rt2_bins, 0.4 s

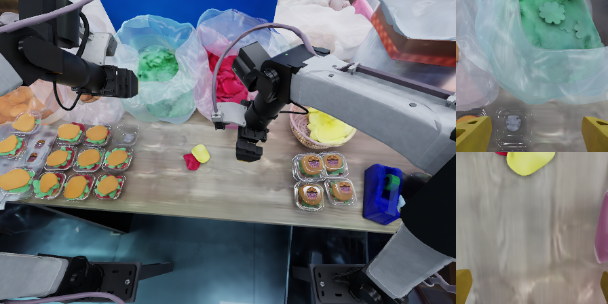R 333 -43 121, 6 27 -96, 100 -8 4, 94. L 426 274 203, 58 -3 -82, -5 -100 0, 67. Camera 53 -3 569, 46 0 -89, 1 -100 1

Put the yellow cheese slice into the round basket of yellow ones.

0 136 166 105 124 133 174 0 128 128 128 128 128 128 73
